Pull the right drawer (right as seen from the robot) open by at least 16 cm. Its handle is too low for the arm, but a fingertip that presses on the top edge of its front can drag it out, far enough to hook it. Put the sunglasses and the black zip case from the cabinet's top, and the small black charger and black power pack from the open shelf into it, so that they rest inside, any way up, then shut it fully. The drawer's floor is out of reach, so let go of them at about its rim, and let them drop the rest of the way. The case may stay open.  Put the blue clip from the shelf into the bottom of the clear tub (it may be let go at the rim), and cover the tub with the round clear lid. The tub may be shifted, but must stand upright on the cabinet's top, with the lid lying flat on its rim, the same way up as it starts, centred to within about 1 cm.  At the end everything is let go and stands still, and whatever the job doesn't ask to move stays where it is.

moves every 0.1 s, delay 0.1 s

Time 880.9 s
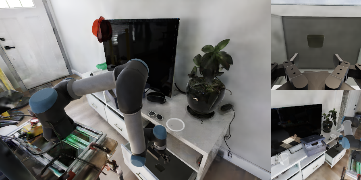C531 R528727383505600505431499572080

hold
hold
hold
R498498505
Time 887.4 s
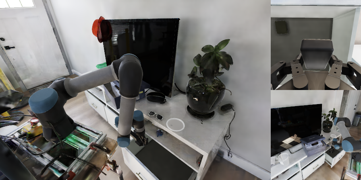C531 R496727417504600503431500573053

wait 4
R500499500500500500532
R500499500500500500532
R500499500500500500532
R501499500500500500525
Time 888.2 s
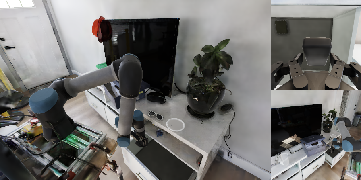C531 R496727417504600503431500573066

R501499500500500500512
hold
hold
R501495500500498500500
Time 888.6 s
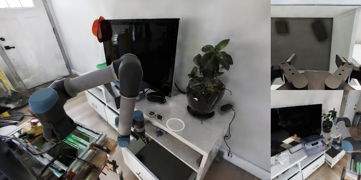C531 R496727417504600503431500573085

R500492500500496500500
R499479501499490500500
R498470502499486500500
R498450504498477500500
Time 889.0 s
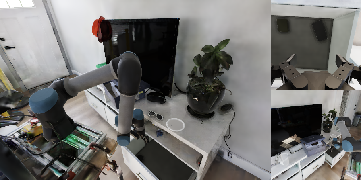C531 R496722417503600503426501567085

R497440505498471501500
R497429506497466500500
R497428505498465500500
R496426506498464500500
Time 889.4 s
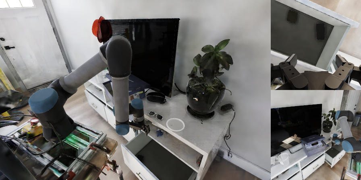C531 R495701419502600501407502537085

R496426506497464501500
R496426507497464500500
R497426506497464500500
R503430513499462498500
